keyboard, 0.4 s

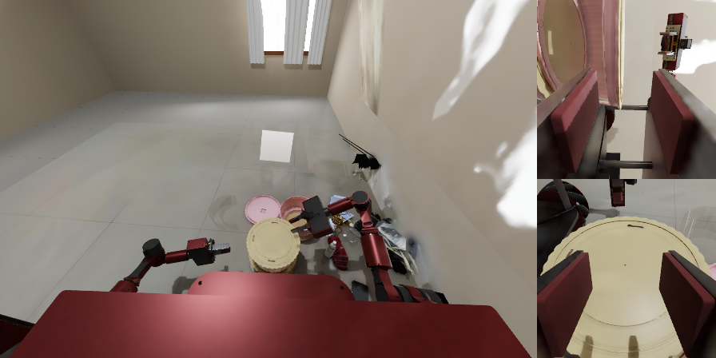R 106 651 398, -85 53 -9, -10 1 99, 40. L -187 749 346, 98 0 18, 0 -100 1, 30. Base. Camera 974, 0 69 73, 100 0 0

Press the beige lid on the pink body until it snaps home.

esc
